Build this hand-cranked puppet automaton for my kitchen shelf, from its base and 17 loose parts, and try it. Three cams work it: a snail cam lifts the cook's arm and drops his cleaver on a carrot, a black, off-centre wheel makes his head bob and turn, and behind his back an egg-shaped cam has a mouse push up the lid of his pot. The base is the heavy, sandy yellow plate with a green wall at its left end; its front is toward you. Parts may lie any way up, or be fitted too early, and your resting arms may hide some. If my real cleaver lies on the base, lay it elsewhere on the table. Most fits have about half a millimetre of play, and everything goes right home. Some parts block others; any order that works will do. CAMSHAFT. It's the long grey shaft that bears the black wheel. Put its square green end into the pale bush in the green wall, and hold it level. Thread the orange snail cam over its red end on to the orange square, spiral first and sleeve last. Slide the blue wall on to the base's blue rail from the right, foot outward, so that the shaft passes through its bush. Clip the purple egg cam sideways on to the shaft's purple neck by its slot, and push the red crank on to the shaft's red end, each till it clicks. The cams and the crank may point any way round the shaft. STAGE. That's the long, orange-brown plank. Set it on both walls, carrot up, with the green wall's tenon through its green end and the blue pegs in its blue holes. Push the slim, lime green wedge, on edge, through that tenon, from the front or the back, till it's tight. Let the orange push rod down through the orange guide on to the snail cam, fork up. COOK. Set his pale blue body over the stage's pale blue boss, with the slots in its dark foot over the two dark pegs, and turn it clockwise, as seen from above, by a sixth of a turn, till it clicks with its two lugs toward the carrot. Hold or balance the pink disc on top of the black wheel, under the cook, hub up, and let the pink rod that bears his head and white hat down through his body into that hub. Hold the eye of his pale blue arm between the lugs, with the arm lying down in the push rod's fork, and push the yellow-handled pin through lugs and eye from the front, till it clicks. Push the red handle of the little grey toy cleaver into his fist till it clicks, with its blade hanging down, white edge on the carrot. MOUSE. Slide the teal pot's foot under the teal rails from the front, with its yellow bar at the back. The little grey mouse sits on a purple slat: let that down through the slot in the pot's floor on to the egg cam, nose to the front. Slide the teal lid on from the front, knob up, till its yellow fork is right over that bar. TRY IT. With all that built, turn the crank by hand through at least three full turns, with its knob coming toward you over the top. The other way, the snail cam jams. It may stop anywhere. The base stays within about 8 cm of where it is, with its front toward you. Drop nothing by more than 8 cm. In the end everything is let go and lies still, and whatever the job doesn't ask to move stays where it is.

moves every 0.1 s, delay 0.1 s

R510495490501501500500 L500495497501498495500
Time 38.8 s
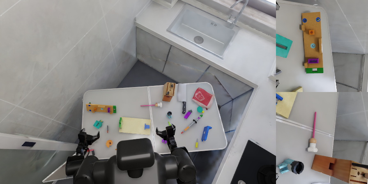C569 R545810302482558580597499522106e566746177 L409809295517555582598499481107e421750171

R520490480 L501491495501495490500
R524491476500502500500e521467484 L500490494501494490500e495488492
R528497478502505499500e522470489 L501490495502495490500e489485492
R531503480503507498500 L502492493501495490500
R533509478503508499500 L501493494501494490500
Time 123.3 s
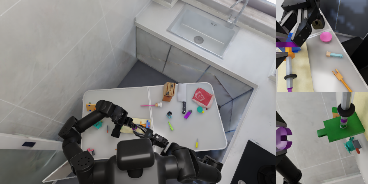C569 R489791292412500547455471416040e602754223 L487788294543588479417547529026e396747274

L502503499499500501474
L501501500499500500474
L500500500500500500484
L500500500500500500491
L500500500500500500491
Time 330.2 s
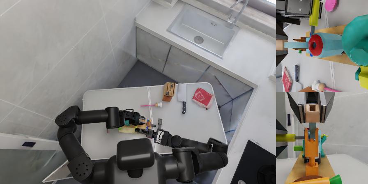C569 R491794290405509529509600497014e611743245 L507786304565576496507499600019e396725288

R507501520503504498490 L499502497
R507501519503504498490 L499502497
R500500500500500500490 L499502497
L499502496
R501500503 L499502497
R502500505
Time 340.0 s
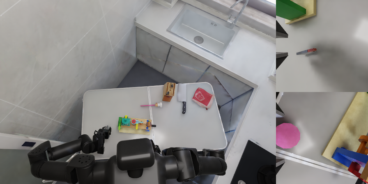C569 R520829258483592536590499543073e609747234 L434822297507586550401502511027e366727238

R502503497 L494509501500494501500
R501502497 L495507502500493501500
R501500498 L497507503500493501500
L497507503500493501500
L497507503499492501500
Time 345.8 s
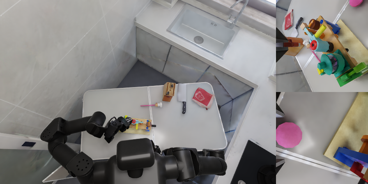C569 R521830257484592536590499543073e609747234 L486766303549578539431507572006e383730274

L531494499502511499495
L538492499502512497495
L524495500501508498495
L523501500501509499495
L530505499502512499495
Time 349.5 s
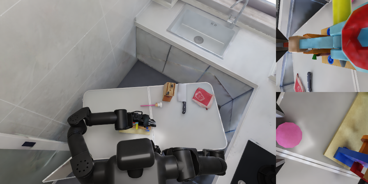C569 R521830257484592536590499543073e609747234 L525789300574567491513499599006e407737289

L495501500
L495502500
L495502500
L495501500
L494502500
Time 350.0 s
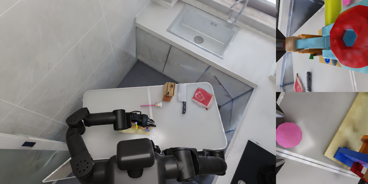C569 R521830257484592536590499543073e609747234 L523790300574567491513499599006e405737288

L495502500
L495502500
L495503501
L496504501
L496504502
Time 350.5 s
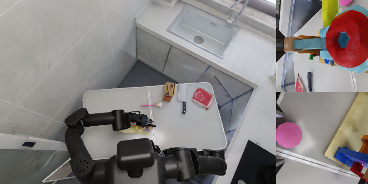C569 R521830257484592536590499543073e609748234 L522789300575566490514499599006e403737287

L496504502
L496504501
L496504501
L496504502
L496504502
L496504502
R495513503500501501500 L497503501500499500514
R491525506500502502500 L498502501500500500509
R491527508 L499502500500500500507
R494522509 L501500499
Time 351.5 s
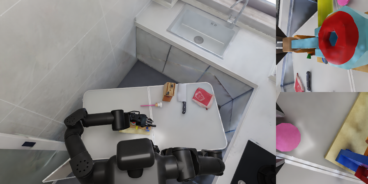C569 R518837258483592535591500542073e606750234 L521790300574566491514499599014e402736287

R495515508 L496496500
R497511508 L492493500
R498505506501501501473 L490490501
R499502504501501501473 L491490502
R498500502500501500481 L492492502
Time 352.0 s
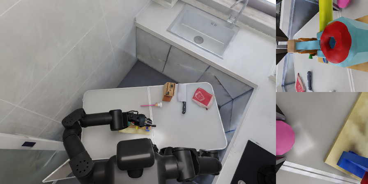C569 R517842260483592536591500542058e604754234 L518787300575566490514499599014e400735286

R499500501500500500489 L493494501
R499500501500500500489 L494494501
R499500501500500500489 L495495501
L495495501
L495495501
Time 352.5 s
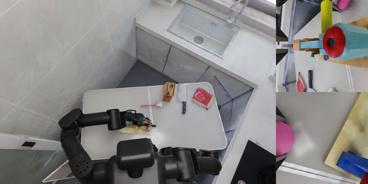C569 R517842260483592536591500541058e603754234 L515784301575566491514499599014e397733285

L496496501
L498498500
hold
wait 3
R498489502506495502490
R496478504511490504490
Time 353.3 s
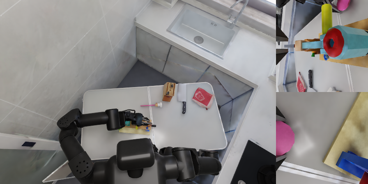C569 R517841262482590539590499544058e604753234 L514783301575566491514499599014e396732285

R493475502512487505490
R491477503513487505490
R489479505514487506490 L493492498496494500500
R487480506514487506490 L486484496493487499500
R486480508513487505490 L481483491492484499500
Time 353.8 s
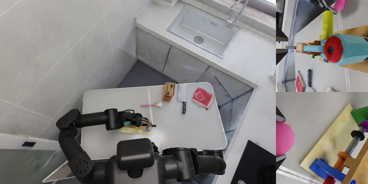C569 R512829265463576554578494562058e609748235 L511780300576565494505504600014e392732282

R484480509513487505490 L479487486491484499500
R483479511514487505490 L476493481491484498510
R482480511514487505490 L474497478491483498510
R483482511513487505490 L473502475491484499507
R485484511513488505490 L474506475491485499500
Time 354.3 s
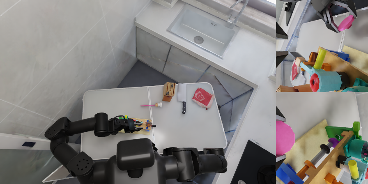C569 R502819271443557559563483576058e610746238 L499777291577564507475520595023e381732269

R491490507509492503490 L482506482494490499500
R491491506508492503490 L483509482494490499500
R488488507511489504490 L480513480493487498500
R491491506509492503490e500500500 L482513480493490499500
R492493505509492502490e499501500 L484516480492489500500
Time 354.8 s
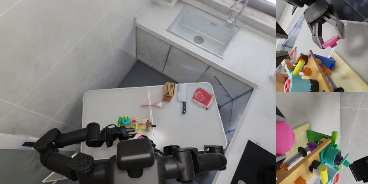C569 R497813276431542558552472581058e610746241 L489782281576563515458531585023e371730253

R490491505510490504490 L485517483492487499500
R492492505508492503490 L487517483493490499500
R494494504508493502490 L491516487494491499500
R494494502509492503490 L494515490494491499500
R495496502508492503490 L495515490494491500500
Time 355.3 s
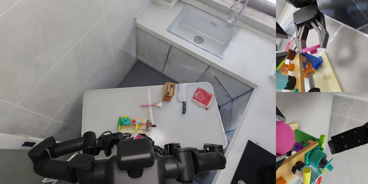C569 R493809278421529554542461582058e609747242 L484788276574563523444540572023e367728242

R496498501505494502490 L495513493495493500500
R497498500505495502490 L498511495495494500500
R498498498505495502490 L500509498496494500500
R498499498505495502490 L503507499497494499500
R498499498504495502490 L503508498497494499500
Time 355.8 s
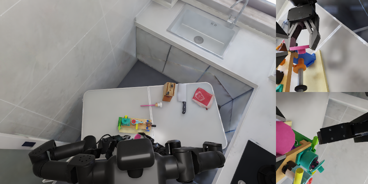C569 R492808279415521549536455582058e608747244 L483793274571565527436545562023e367729239

R498499498504495502490 L503508498496494500500
R498499498505495501490 L502508498496495500500
R498500498503497501490 L502504499498497499500
R499500498 L500503499
R499500497 L500501500
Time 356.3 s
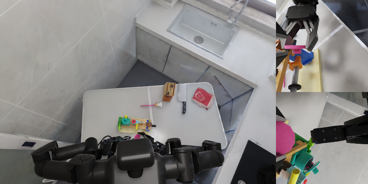C569 R492808279412516545533451581058e608748246 L484795274570565529432547556023e368731239

R499499497
R499499497
R499499497
R499499498
hold
hold
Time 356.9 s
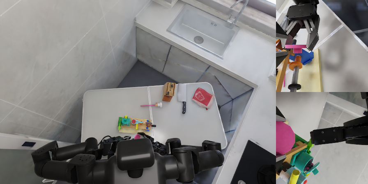C569 R492808278412516545532451581058e607748246 L484796274570566529432547556023e368732239

hold
L506507503
L510512505499500500500
L511512505
L506507503
L505506502
L505506502499499501500
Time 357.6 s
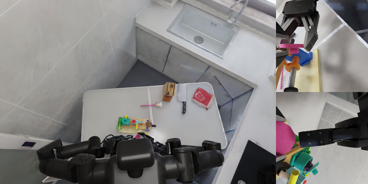C569 R492808278412516545532451581058e607748246 L488800276570565529432548555023e371737242

L505506502
L505505502
L504505502
L504505501
L504505501
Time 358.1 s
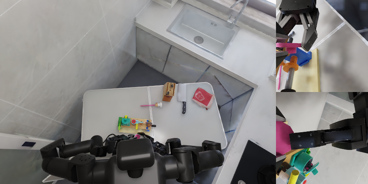C569 R492808278412516545532451581058e607748246 L490802277569566529431549554023e373741244

L503504501
L501502500500501500477
L500501500500501500477
L500501500500500500486
L500500500500500500493
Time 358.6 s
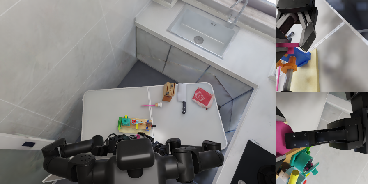C569 R492808278412516545532451581058e607748246 L491803277570566528432549555008e374742244

L500500500500500500493
L500500500500500500493
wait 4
R500500500500500500514
R500500500500500500514
R501500500500500500511
hold
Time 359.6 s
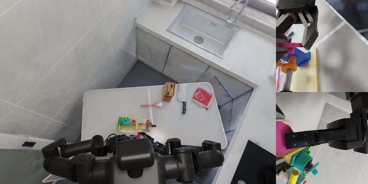C569 R491808278412516545532451581069e608748246 L491803277570566528432549555008e374742244

hold
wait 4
R506500497
R511499495
R521497488 L495499501504501503493
R528495483 L490499502508502506493
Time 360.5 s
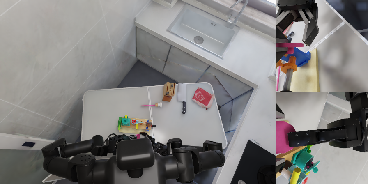C569 R496806277412515545533451580070e610744245 L491803278569566529431547556008e374741244

R526497484 L490498501508502506493
R519486494498501494500 L493499501509502506493
R514473502497503488500 L494500501511502507493
R511469505498503489500 L496501500510502506493
R509468508498502491500 L497501498508502506493
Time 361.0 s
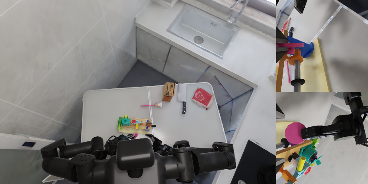C569 R506798275416527547529449581070e618730243 L486803279562568539429527565008e373741243

R511470512498502490500 L497502498508502506493
R511466516499503490500 L498501499509503506493
R507476511500502494500 L498501499506502504493
R507477513500501494488 L499501499506502504493
R511477518498502491488 L497502500508502506493
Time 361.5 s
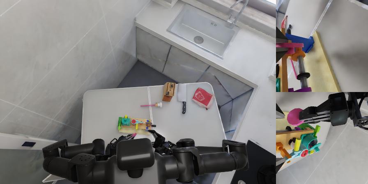C569 R511786280424541550524447581067e623713244 L485804279556568547429511570008e374742243

R512470523499502490491 L498502499509502506493
R508479516500501494500 L499501499506502504493
R509483520501502493500 L498502498506502504493
R514485525499503490500 L497501500509502506493
R515479530500502490500 L498502498509502507493
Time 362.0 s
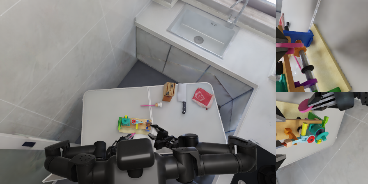C569 R517777291433554551520446582059e624700244 L483805280551566555431493572008e375744243

R510485522501501493500 L500501498506502504493
R511492525501501492500 L499502498506502504493
R515499529498502490500e499501508 L497503500508502506493
R516498536500503490500 L498503499509502506493
R510499524501502493500 L499502499506502504493
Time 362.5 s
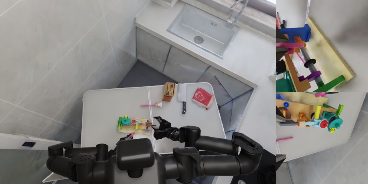C569 R525774304445565552513445582059e623698245 L482806280546562563435476572008e377747244

R509505522500502494500 L498504498506502504493
R512513525498502492500 L497504500508502506493
R515516531499503491500 L498505499509502507493
R509510522500502494500 L500503499506501504493
R508514519499502494500 L499504498506501504493
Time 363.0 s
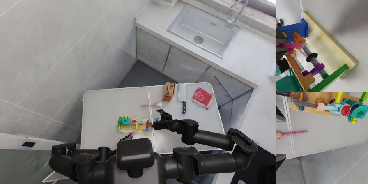C569 R530779316456572554509444583059e622708250 L482807280543558569440462570008e380750244

R510521521499502493500 L498504500508502506493
R511526524499503493500 L498505499509503507493
R507520515498502495500 L499503499506502505493
R506521513498502495500 L499504499506501505493
R508526516498502493500 L499503501509502506493
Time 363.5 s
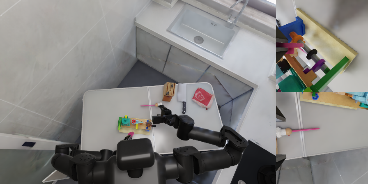C569 R535789326467577554505444583059e619720255 L481808280539552576446446565008e382753245

R509532517497502493500 L499505500509502506493
R505522512498501495500 L499504499506502504493
R506524511499502495500e490521506 L499503500506502505493
R507529513499502493500e487524508 L499504500509502506493
R508536512497503492500 L500504500510502506493
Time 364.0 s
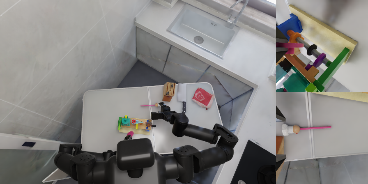C569 R539802334478581554501445583059e614731259 L480810280538545581454433558008e386756246

R504525509498502495500 L500504499506501505493
R504525509498501495500 L500503500506501505493e510504513
R506530511498502493500 L500504500508502506493e512505516
R506536512498503491500 L501504502510503507493
R503525508498502494500 L501503501507502505493
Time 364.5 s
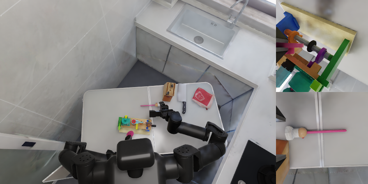C569 R542817340491584553498447585058e607740265 L480812280536537586463421549008e391759250

R503524507498502492500 L501504500508502505493
R505525509498503488500 L500504500510502506493e514506511
R501526507497503489500 L500505499509502507493e515505513
R500515505498501493500 L502502501506502505493
R500506502 L502504501508502506493
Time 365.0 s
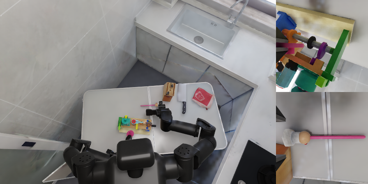C569 R544828343506586550493450586058e598746272 L481813280535528589473412539008e397762253

L502505501513503509493
L502507499515504511493
Re499504496 L503507498515504511493
Re499504496 L503507499515504511493
R499502498 L504506499516503510493e520509501
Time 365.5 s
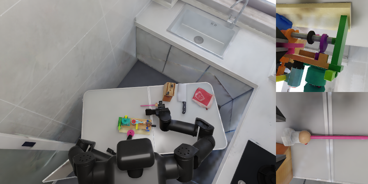C569 R544828344507586550493450586058e597747273 L482816281537512592491402516008e404766253

L504507500511502507493e517507502
L505507501506502505493
L503506502504501504493
L504505501504501503493
L504505501505501503493
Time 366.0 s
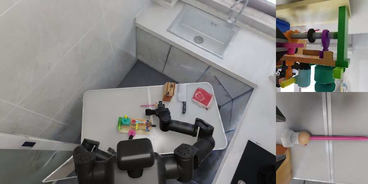C569 R544828344507586550493450587058e597747272 L484819281539503592501400503008e410769253

L504504501505501503493
L502503501
hold
hold
hold
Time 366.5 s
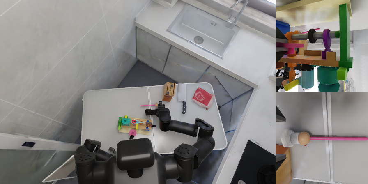C569 R544828344507586550493451587058e597747272 L485820282540501592504400499008e413770253

hold
L501500500499500499509
L503500500498500499500
L503500503
L502500506
L500500508
L501500507
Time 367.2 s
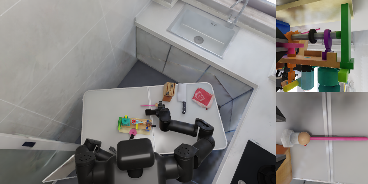C569 R544828344507586550493451587058e597747272 L486820283540502592503400501008e413770254

L501500507
L501500507
L500500508
L500500508
L501500508
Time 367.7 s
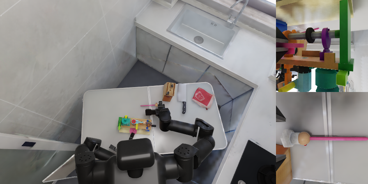C569 R544828344507586550493451587058e597747272 L486820287540502592503400501008e413769256

L501500507
L501500507
L500501507
L500501508
L501500508
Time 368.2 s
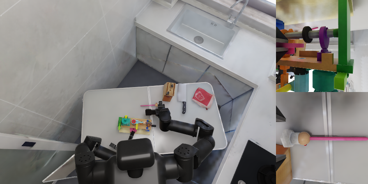C569 R544828344507586550493451587058e597747272 L486820290540502592503400501008e413768258

L501500508
L501500507
L500500507
L501500507
L501500508
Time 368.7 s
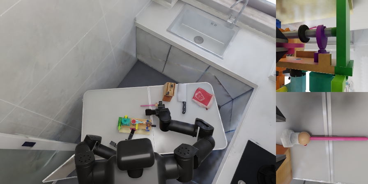C569 R544828344507586550493451587058e597747272 L487820293540502592503400501008e413767260

L501500508
L500500508
L500501507
L501501507
L501500507
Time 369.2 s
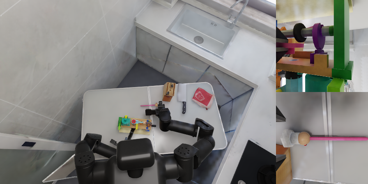C569 R544828344507586550493451587058e597747272 L487820296540502592503400501008e414767262

L501500507
L500500507e503497508
L500500506
L501499506
L500500503
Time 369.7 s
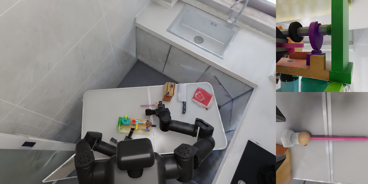C569 R544828344507586550493451587058e597748272 L487820299540502592503400501008e414766264

hold
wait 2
R500509505
R500515509
R501517509500501500500
R501510505
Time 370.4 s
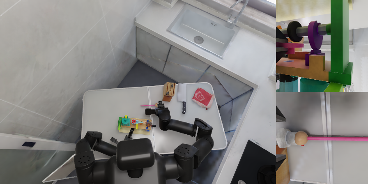C569 R544833346507586550493450586058e595749273 L487820299540502592503400501008e415765265

R501508504
R500508505
R501508505
R501507503
R501506503
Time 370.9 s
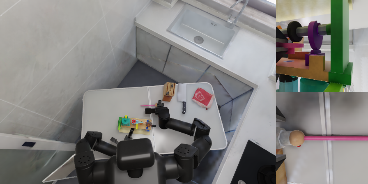C569 R544836348507586550493450587058e593751273 L487820299540502592503400501008e415765265

R500506503
R500506504
R501505503
R501503502500501500471
R500501500500501500471
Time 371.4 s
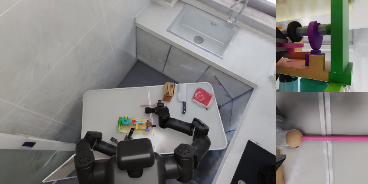C569 R544839350507586550493451587050e592751273 L487820299540502592503400501008e415765265

R500500500500500500480
R501500500500500500489
R500500500500500500489
R500500500500500500489
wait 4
R499478493
R497456485
R492443485
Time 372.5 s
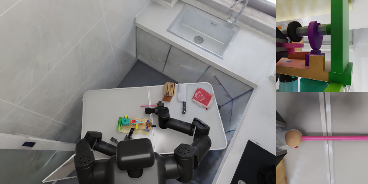C569 R544831347508587549494451587041e594749274 L487820299540502592503400501008e415765265

R489443484
R487444484
R485445484
R482447484504496501490e503484511
R481449485507494501490e503490505
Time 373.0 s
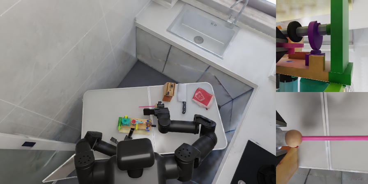C569 R538803338506585552492449586041e599740277 L487820299540502592503400501008e415765265

R484462485510490501490
R485472487513487501490
R487475488513487501490
R485475488513486501490
R485475489513486500490e514500478
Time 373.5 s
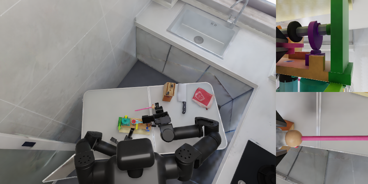C569 R530787332492572569477431569041e604736274 L487820299540502592503400501008e415765265

R486477488513487500490e513502476
R487481487512488499490
R485479488513487499490
R484480488513487498490
R485480489514487497490
